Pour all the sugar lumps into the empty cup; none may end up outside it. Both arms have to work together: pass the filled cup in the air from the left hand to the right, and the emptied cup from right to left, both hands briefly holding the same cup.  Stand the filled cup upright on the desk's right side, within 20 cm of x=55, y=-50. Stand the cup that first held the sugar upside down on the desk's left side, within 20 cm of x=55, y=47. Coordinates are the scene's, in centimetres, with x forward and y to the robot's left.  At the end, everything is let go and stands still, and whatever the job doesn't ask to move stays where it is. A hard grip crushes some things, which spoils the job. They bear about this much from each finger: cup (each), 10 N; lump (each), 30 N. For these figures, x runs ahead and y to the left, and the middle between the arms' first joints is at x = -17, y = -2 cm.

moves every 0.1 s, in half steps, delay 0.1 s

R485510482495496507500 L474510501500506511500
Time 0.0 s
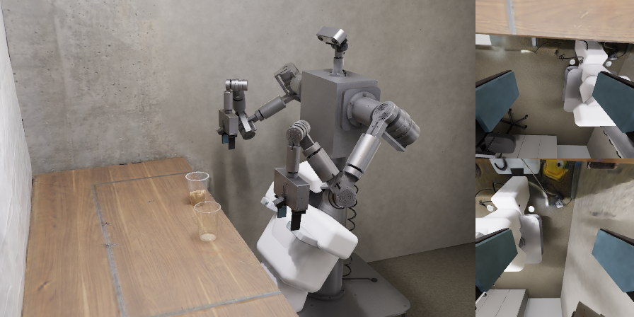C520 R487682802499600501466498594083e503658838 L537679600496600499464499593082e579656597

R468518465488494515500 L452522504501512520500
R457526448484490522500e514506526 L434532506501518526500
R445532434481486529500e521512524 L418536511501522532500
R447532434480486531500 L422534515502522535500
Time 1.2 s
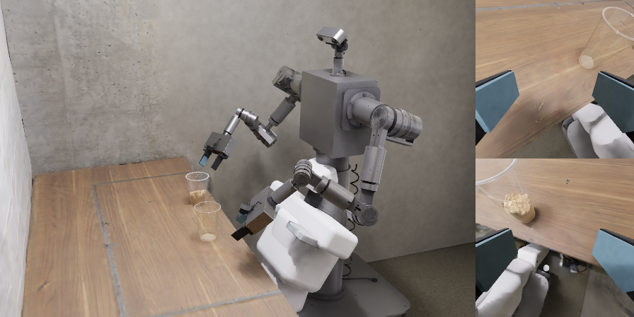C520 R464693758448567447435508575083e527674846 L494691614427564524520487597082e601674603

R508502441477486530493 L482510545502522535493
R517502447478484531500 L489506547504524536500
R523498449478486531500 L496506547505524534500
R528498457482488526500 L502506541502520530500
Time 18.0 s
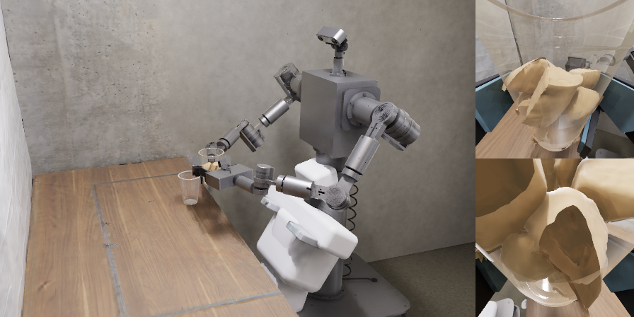C520 R472675683506513401400500494068e505660808 L473664685440502580580501560082e576658603

R438492578500510500500 L533498448
R423486596500520500500 L539496433
R423478602500528500500 L529498449486506510500
R424472600500534500500 L516498467472512520500
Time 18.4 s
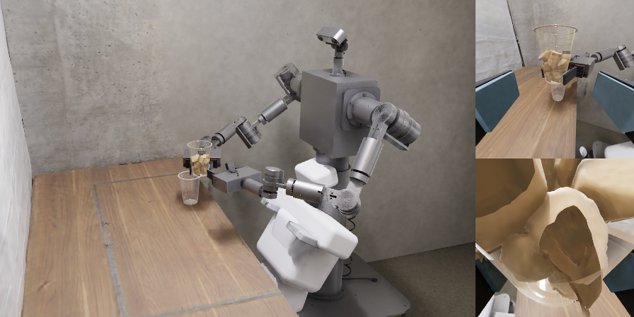C520 R456671702491512401400501509068e504659822 L480664673442505581581506558082e581657595

R427476603500536500500 L511494474469512521500
R431480605500536500500 L511494476469512523500
R432490607500536500500 L511494476469512523500e498484489
R435498611502536501500 L509494476469512521500e497484490
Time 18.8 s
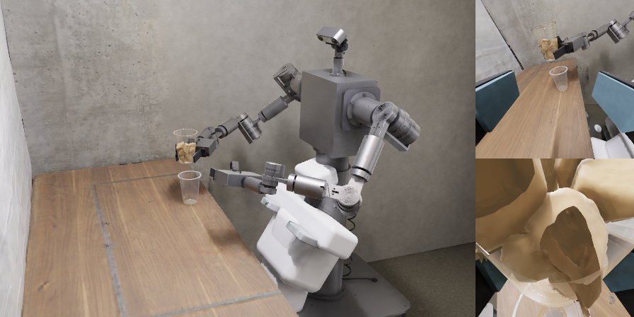C520 R440667725464512407407501536068e507660840 L483663668448516584583533545082e581651591

R439504612500536500500 L509492476471512522500
R439508612500536500500 L509492474469512523500
R441516611500536500500 L509494474469512523500
R443520611500536500500 L509492476469514523500
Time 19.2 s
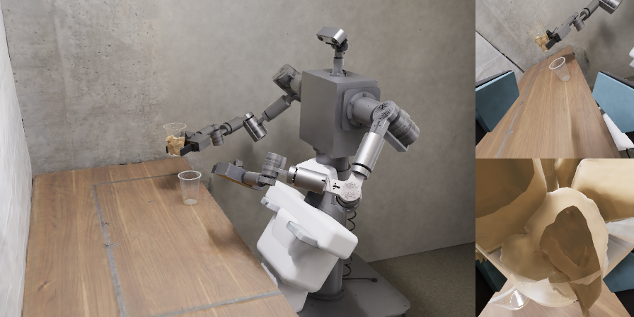C520 R426668750439512421421500561068e515664850 L485661662452527584579556527082e580646587

R445534608501536498500 L509492476469514521500
R446544604500534500500 L507492475469512521500
R454570586498536499500 L506492477474510520500
R462594569498536499500 L505492480477510517500
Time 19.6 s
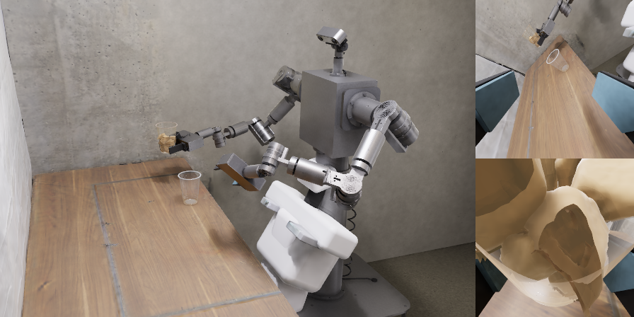C520 R414678773419512442441499581068e526673846 L487659657455538581570572505082e580640584

R479610541499526497500 L503496486483506513500
R490618522497520497500 L503496491488504509500
R495602507496510499500 L504498495494504504500
R497584503
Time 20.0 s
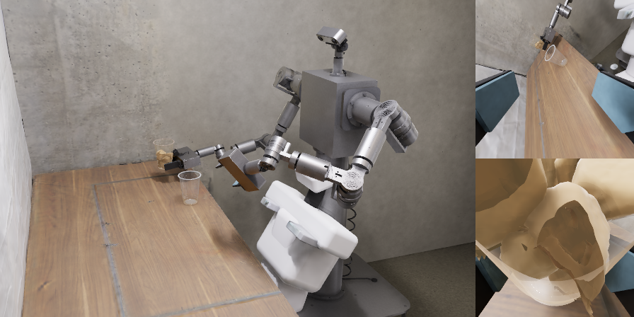C520 R411703779412513454454499589068e536684826 L488659655456543579564576494082e580638583

R497556503e490496480
R497536501e489496494
R500528500
R499526502
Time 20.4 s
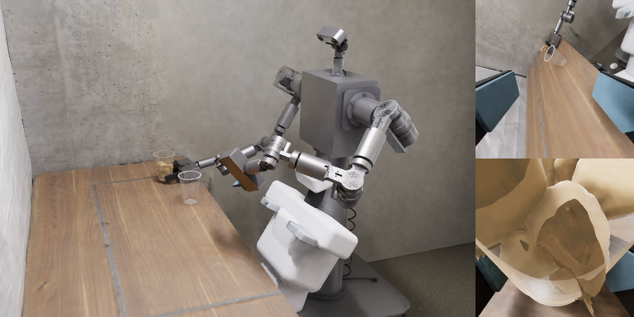C520 R411713780412513454454500589068e535684820 L488659655456543579564577494082e580638583

R498514499
hold
hold
hold
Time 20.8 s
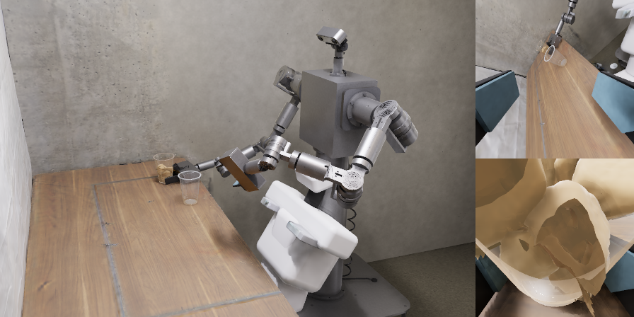C520 R410714780412513454454500589068e534684819 L488659655456543579564577494082e580638583

R502500501500500500515
R502498501500500500515
R526494511500500500505
R549490524
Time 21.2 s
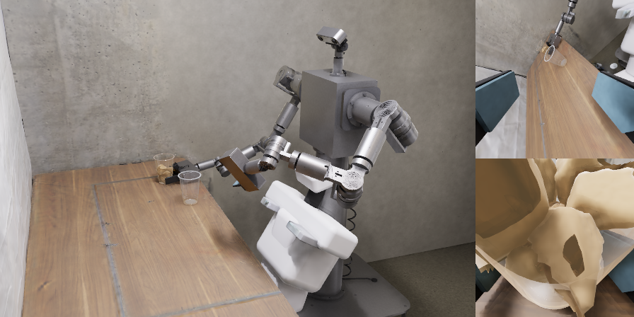C520 R412712781412512454454501589082e538685821 L488659655456543579564577494082e580638583

R578484532
R598472535
R602458517503490497500
R599444502504482495500
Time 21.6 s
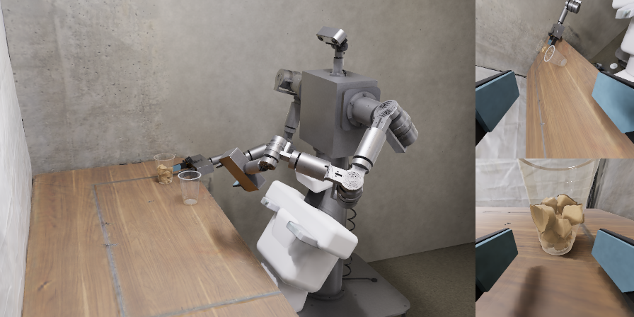C520 R431706787413513452452501588082e553687834 L488659655456543579564577494082e580638583

R591448471506478494500
R586458444506478494500
R579464426506478496500
R573476414506476494500
